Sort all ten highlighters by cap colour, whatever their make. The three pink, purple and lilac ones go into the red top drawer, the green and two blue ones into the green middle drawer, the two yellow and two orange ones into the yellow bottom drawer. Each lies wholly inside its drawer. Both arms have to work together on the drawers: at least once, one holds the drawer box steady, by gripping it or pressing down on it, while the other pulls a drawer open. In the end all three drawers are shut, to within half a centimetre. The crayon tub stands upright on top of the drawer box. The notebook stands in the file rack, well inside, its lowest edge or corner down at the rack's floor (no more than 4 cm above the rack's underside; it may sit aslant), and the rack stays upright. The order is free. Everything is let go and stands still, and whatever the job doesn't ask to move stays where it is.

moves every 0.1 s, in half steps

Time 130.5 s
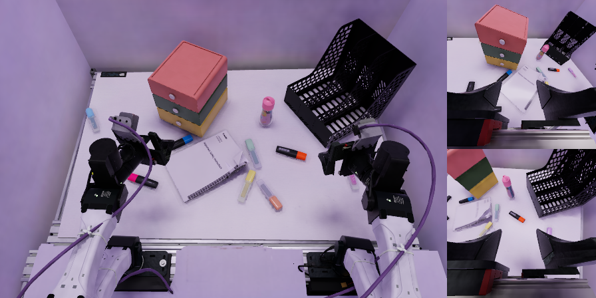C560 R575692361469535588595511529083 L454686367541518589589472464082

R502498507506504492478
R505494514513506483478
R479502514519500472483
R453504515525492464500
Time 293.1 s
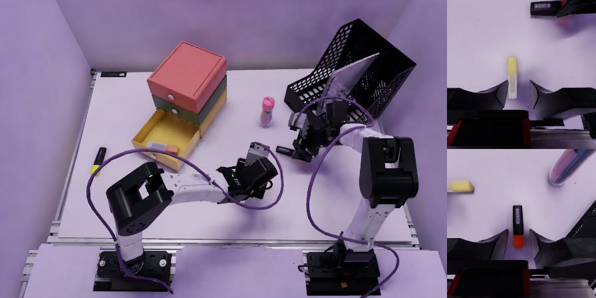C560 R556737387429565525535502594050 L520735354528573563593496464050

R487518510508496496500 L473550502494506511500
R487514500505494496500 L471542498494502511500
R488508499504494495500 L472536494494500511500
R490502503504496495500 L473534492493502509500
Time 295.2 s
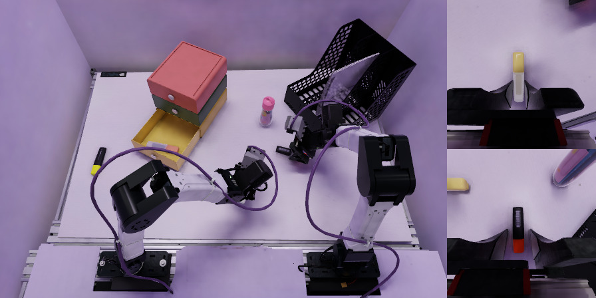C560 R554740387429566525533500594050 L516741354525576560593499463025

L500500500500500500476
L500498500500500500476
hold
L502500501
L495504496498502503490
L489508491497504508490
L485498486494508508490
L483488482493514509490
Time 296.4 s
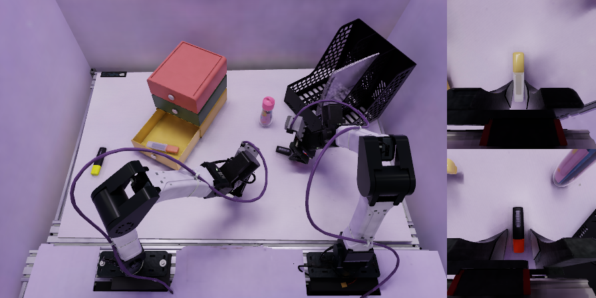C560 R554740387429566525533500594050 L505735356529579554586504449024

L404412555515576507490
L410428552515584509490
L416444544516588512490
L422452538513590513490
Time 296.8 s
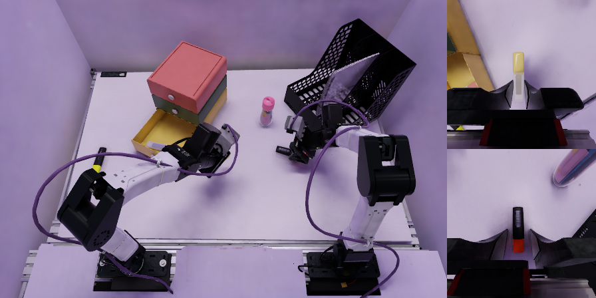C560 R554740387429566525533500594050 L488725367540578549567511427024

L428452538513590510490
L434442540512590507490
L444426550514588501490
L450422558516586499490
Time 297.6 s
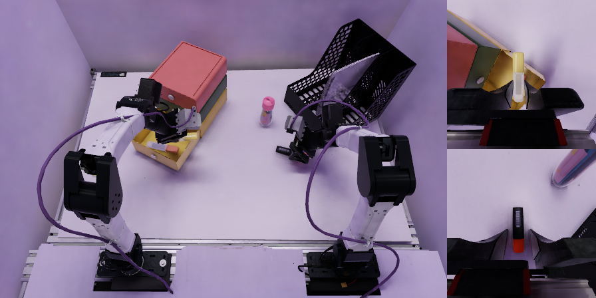C560 R554739387429566525533499594050 L460715388554581522508521403024

L437514552507570498490
L439532556507566498490
L451554560513556500490
L461564563519546502490
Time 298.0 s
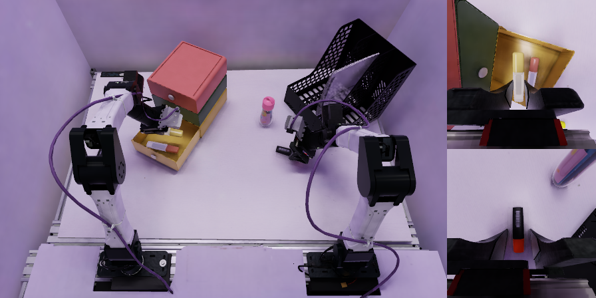C560 R554739387429566525533499594050 L447724398555583509481523404024

L483558545516530499490
L495546536514518498490
L501528521506506495490
L503522502496500495490
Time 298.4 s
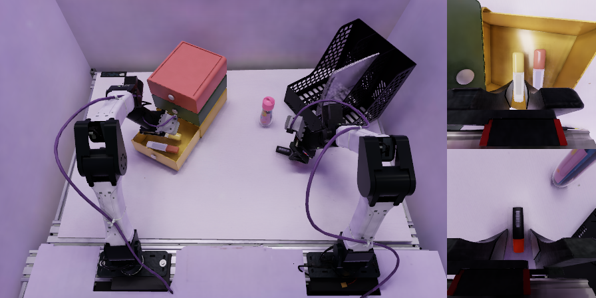C560 R554739387429566525533499594050 L445732402555583508472527408024

L505518491492498494490
L504514488492498494490
L504510488492498494490
L505506491494498495490
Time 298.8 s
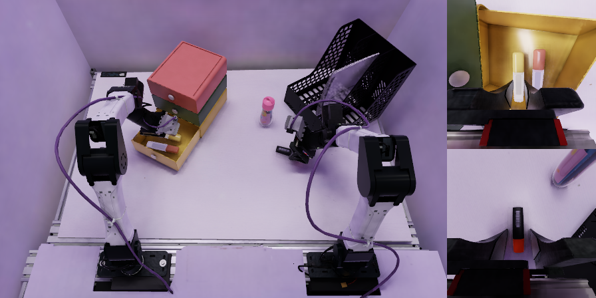C560 R554739387429566525533499594050 L445734401555583507472526408024

L503504492495498494490
L503504492495498494490
L503504492495498494490
L506504492495498494490
L508502493496500495490
L508500496
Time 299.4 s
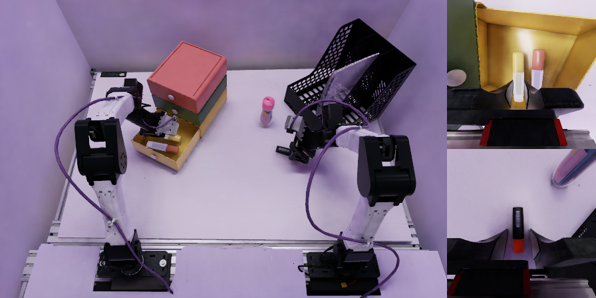C560 R554739387429566525533499594050 L445735401556583506473525407024

L507498498
L504498498
hold
hold
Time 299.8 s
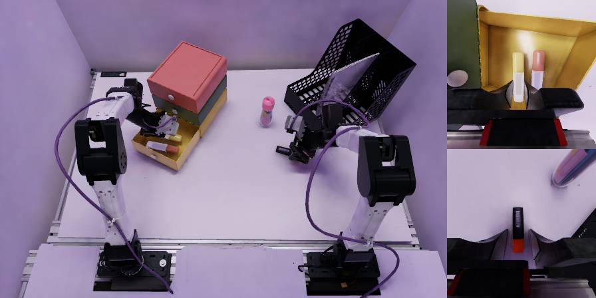C560 R554739387429566525533499594050 L446734401557582506473526407024

hold
R499500502499500502460 L501500498499500502526
R499500502499502502460 L501500498499500502526
R499500502499500502460 L500500500499500502524
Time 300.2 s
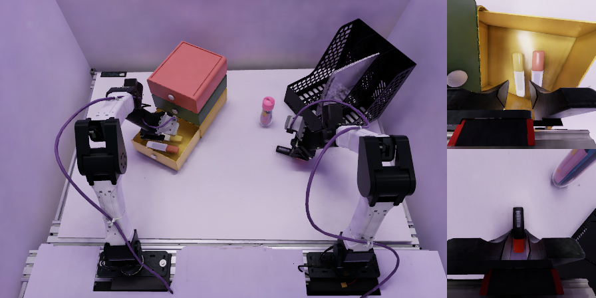C560 R554739387429566525533499594026 L446734401557582506473525407048

R500502500500500500475
R500502500500500500475 L494490488492496504500
R500502500500500500475 L486478476485492506500
R498492499496506499490 L470446474480478513500
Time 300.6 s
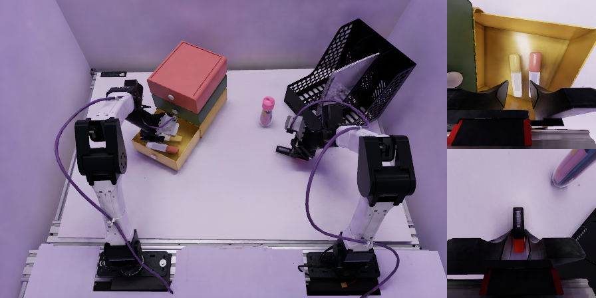C560 R554739387429566525533499594026 L446734398557582502475520405049

R498484496492510497490 L454412477479464517500
R463458499497514498490 L427396484480444525500
R431434505502516497490 L404390484480428530500
R386418503512524497490 L389402477479418534500
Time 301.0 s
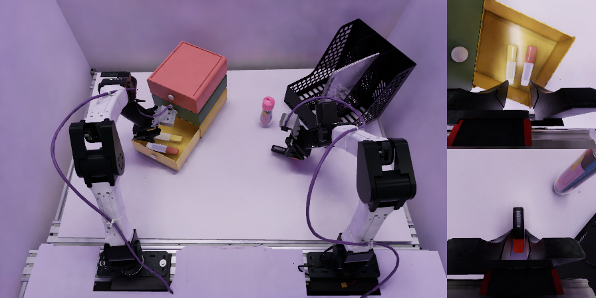C560 R547734385430566525535501594026 L438726395550586503496506400049

R362416502517534498490 L384418476479412534500
R354426499518546496490 L388442474476412534500
R354432503520556497490 L392458472475410536500
R356438510522564497490 L394466476476412537500
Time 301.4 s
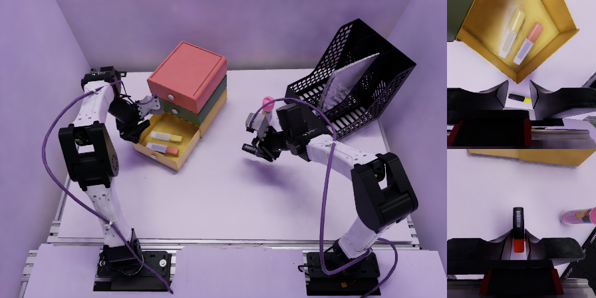C560 R520724378434566534542495591026 L424721391536593506535492407049

R357440516526566500490 L397476476475412539500
R357442521527562498490 L397486476472412539500
R355444527527558498490 L397498476472412539500
R352458537526552500490 L397508473469412540500
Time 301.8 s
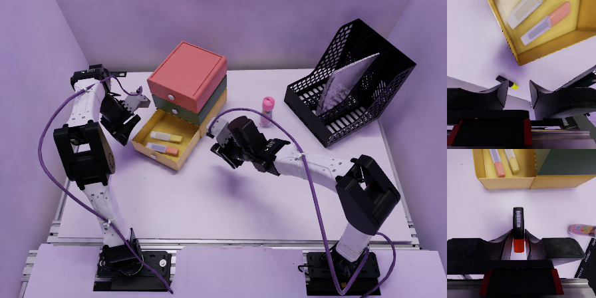C560 R494717372441564549554486583026 L412721387521598503569487429049

R352470537524546501490 L398512469468412541500
R356476553523540503490 L396512471471416541500
R354478564523536503490 L397512473473420542500
R374486585523528500490 L399520480479428540500
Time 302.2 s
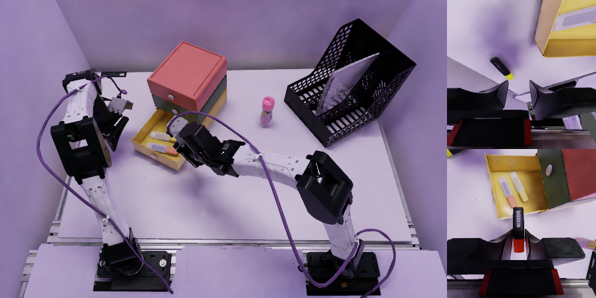C560 R467714376445559560562481576026 L400726382508599492592489462049

R394494595522522494490 L399526490486434537500
R419504602517512501490 L408532497494446534500
R430508607514504508490 L416534504498456532500
R464528611514502508490 L441526505501474521500
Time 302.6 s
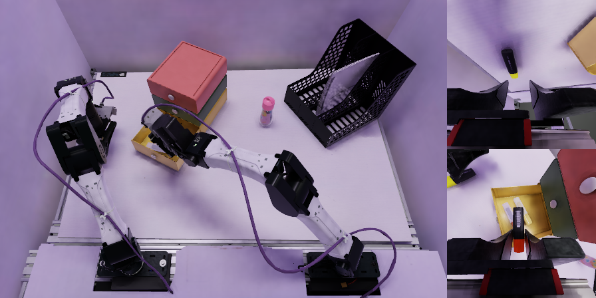C560 R450715386444554563564479574026 L391733379503599485599495487049

R490544621514502508490 L463518502500490513500
R512558613511508506490 L475506503501498508500
R513556601512512507490 L479500504501500508500
R507538573511512506490 L478498503501500508500
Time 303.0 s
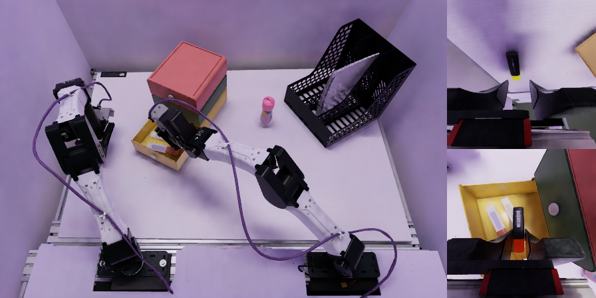C560 R452726397447556563564479573026 L389734379502599485599496490049

R502522552511514506490 L478498503503500510500
R495496539512512507490 L478496503503500510500
R493482535511510509490 L478496503503500510500
R494480534511510509490 L479496501501500508500
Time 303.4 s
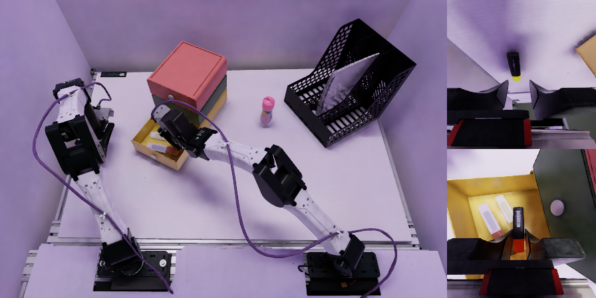C560 R453731400448557564565479573026 L389735379502599485599497490049

R497484533512510507490 L483496502501500508500
R498490532511510506490 L486496502501500506500
R498492532511510506490 L492496504
R500492530511508506490 L498496503
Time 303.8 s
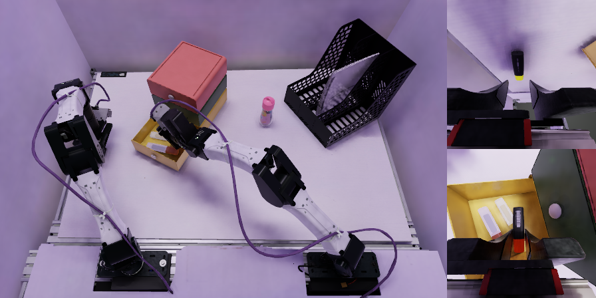C560 R452731401448555565566478572026 L387734379499599484600499491049

R502490524509508505490 L499496504
R502488514506506502490 L499496504
R499490507 L499496504
R500496503 L499498504
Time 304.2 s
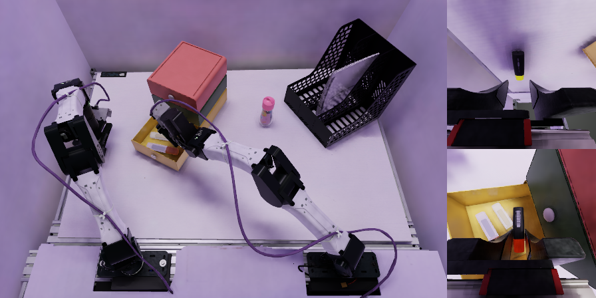C560 R452729403449551569569477569026 L387734379499599485600500491049

hold
R502506497
R502506497
R502508497
R501506496
R501508496
R501506496
R502506497
R502506497
R502504497
R501504498
R501504498
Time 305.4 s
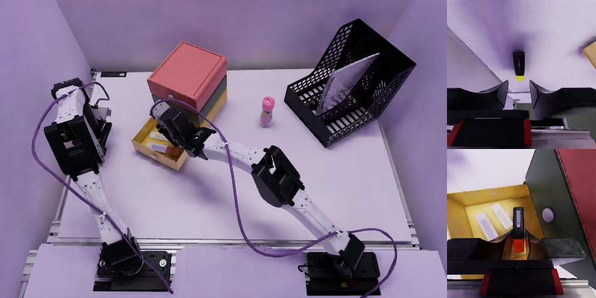C560 R452729403449552569569476569026 L386734379499599485600500491049

hold
hold
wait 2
R498500499499498502525 L497512508503500502500
R498500499499498502525 L492526517509500505500
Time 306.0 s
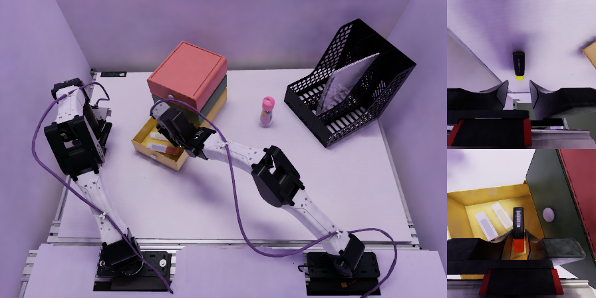C560 R452729403449552568569477569037 L386734380498599486600500491049

R498500499499498502524 L493538515508500503500
L497548508
R511494496498506499500 L502550494
R522488494496512495500 L504548488
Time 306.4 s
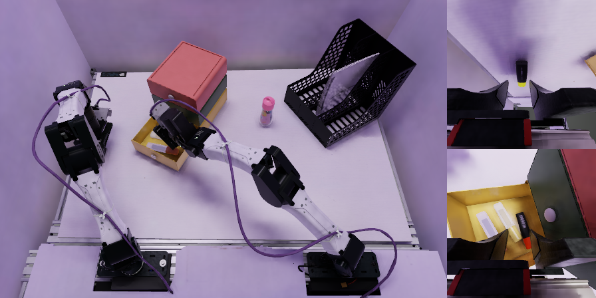C560 R452729403449553568568477569050 L385739382497599489600502491049

R524472486498512496500 L507536481494500498500
R524454478500514497500 L510526475490500497500
R508422476507514508500 L510520477491500498500
R496388476517516518500 L509516479492500497500
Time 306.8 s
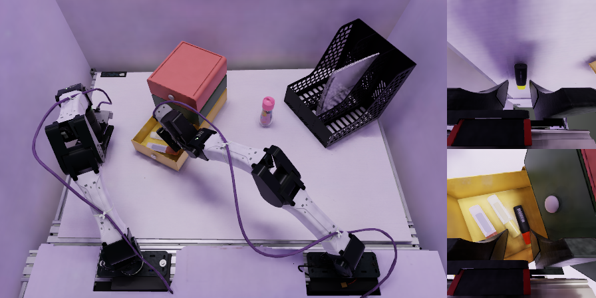C560 R455732401454556569571477567050 L386741381497599488600501491049

R486368459520518523500 L507516481492500497500
R483366444523520526500 L508514483494500498500
R493378437522522524500 L508512483494500498500
R508396438522522524500 L508512483494500498500
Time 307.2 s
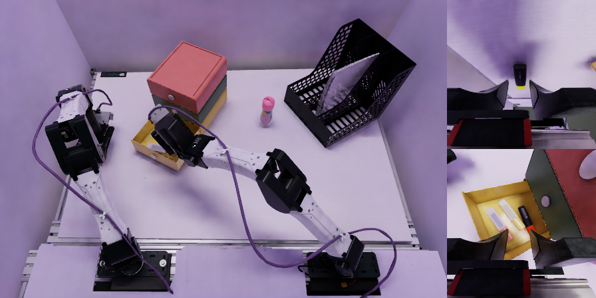C560 R454722393455550574575477561050 L386742380498599487600501491049

R528412451520524523500 L507510485
R543422465518524522500 L503506492
R550424478520526523500
R555424484522526524500
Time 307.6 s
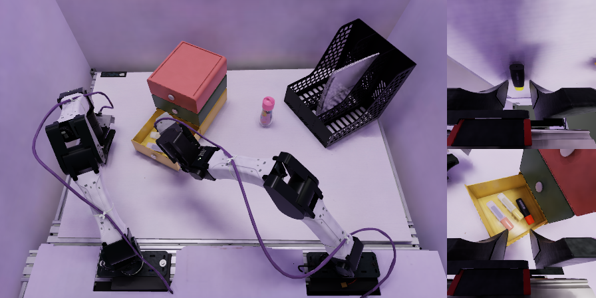C560 R460719386460545580581476554050 L387743378499599485600500491049

R561428486522528524500 L499496504
R563430488523528526500
R568432494526530528500
R573432501528532529500
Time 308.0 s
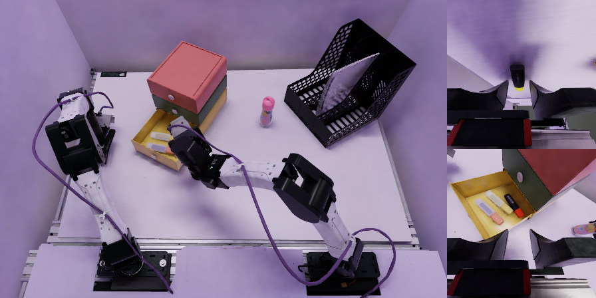C560 R471718384467538586587477544050 L387743378499599485600500491049

R599436513535538527500
R621436523540542526500
R649442539544550531500
R664444553547556537500
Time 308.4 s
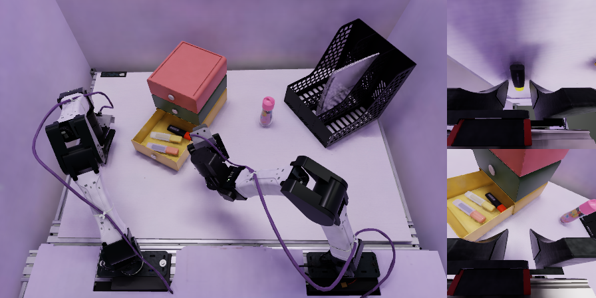C560 R487719384478525594594478527050 L387743378499599485600500491049

R673450573548558542500
R674456579547558544500
R650462583542544540500
R628480583537532534500
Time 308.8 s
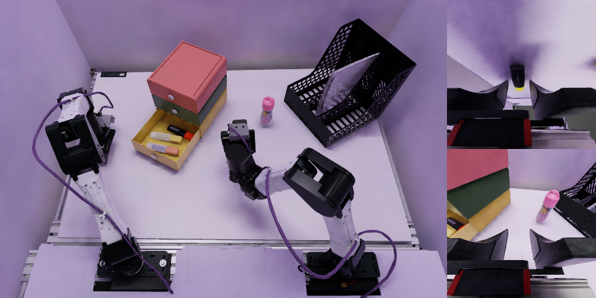C560 R513717397501505600600492499050 L387743378499599485600500491049

R608500576527522524500
R594512568519516517500
R571508555513508513500
R556506546509502507500
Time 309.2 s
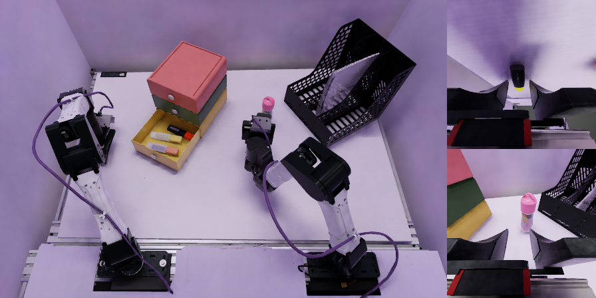C560 R529720408513498599599501487050 L387743378499599485600500491049

R541508532503502502500
R534512521498504499500
R518508509
R508506503
